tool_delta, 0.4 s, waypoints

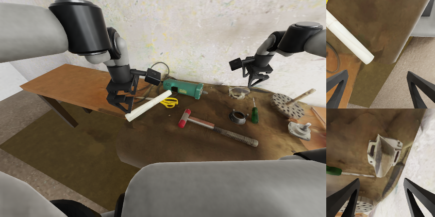R 387 304 468, 8 99 15, 8 -16 98, 67. L -121 258 292, 0 100 3, 0 3 -100, 89. Base. Camera 411, -2 72 70, 100 3 0

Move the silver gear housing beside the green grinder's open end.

R497507511505503509501 L500500500500499500500 B500500500
